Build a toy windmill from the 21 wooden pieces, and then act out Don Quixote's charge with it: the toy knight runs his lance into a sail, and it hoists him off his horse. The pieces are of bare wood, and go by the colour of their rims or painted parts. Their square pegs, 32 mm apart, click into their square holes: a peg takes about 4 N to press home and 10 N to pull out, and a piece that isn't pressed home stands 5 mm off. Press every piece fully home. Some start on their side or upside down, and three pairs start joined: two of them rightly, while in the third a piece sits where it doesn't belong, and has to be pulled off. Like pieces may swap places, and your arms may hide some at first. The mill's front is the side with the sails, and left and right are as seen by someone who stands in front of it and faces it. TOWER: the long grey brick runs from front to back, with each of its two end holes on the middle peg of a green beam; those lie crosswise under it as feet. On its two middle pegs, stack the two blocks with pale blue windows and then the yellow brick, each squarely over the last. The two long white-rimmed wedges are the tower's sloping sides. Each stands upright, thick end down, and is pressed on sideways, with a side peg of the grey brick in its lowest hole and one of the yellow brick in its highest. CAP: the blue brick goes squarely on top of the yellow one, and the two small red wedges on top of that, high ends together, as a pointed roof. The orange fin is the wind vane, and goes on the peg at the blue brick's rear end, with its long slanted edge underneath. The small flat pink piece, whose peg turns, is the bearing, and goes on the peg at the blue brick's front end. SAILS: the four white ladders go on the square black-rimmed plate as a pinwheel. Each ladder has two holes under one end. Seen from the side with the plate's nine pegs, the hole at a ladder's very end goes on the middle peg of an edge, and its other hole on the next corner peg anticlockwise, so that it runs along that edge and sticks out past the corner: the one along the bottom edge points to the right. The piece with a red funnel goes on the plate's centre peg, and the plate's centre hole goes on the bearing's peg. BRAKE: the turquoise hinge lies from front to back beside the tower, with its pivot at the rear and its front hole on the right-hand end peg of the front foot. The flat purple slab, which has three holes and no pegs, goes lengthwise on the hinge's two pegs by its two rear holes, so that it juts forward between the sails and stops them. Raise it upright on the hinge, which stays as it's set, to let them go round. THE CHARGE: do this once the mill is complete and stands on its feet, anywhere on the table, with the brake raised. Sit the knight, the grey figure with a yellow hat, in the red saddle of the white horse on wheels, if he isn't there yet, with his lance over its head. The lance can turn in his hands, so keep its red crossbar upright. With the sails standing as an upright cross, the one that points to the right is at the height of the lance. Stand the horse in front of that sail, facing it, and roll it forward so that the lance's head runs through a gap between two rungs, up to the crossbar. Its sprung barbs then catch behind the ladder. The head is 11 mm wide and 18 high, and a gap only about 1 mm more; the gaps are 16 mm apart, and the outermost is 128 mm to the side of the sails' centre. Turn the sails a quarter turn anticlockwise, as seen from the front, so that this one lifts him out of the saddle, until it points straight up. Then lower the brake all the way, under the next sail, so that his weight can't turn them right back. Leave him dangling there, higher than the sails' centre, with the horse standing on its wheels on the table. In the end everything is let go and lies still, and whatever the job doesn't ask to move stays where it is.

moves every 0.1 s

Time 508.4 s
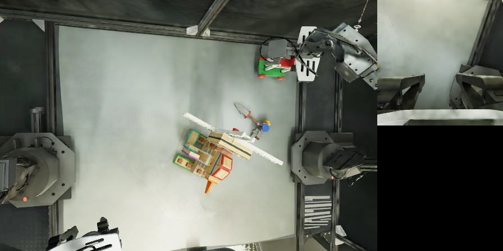C604 R618654297528596498501498400022 L471632194502600494597499523049

R423490506502461501490
R423492506502461501490
R423494505502462501490
R423495506501463501490
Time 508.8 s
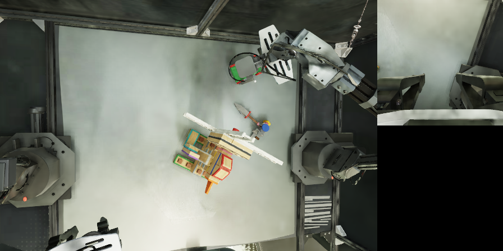C604 R592653298526596511546498411022 L471632194502600494597499523049

R423498504501463501490
R423499503501464502490
R430500502502468502490
R437499500502471502490
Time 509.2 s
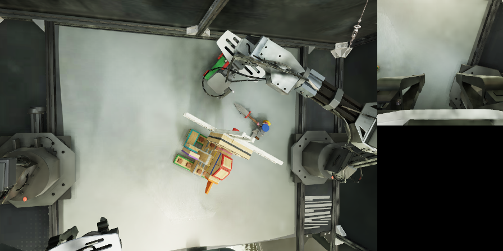C604 R567656299519596520578497438022 L471632194502600494597499523049

R453497499502479502490
R467495500501485502490
R482492501501492502490
R490490501502496502490
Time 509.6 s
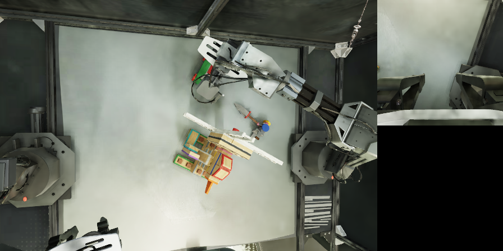C604 R558658299516596522587497451022 L471632194502600494597499523049

R494490500
R494490500
R494489500
R494489499
R496492499
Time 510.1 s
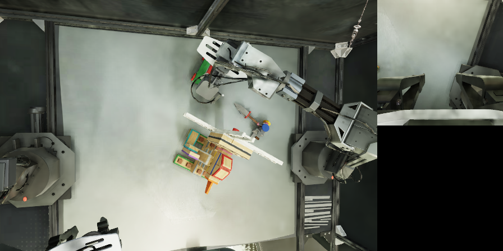C604 R557657299515596523588498452022 L471632194502600494597499523049

R497493499
R498493500
R499493501
R499494500
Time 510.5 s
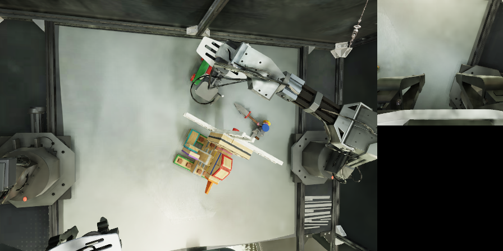C604 R557657299514596524588498453022 L471632194502600494597499523049

R500494500
R501496501
hold
hold
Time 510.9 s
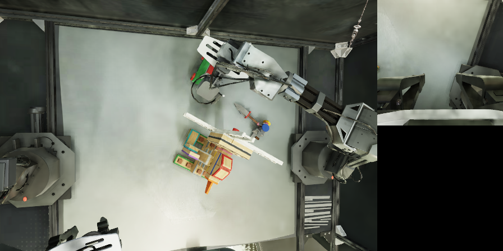C604 R556656299514596524588500453022 L471632194502600494597499523049

hold
R501502500
R500503500
R500505500
R500508499
R502511500
R502513499
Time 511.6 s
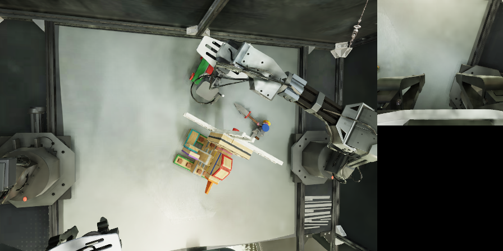C604 R556656299512596525588501453022 L471632194502600494597499523049

R502512498
R502510499
R503510498
R503510499
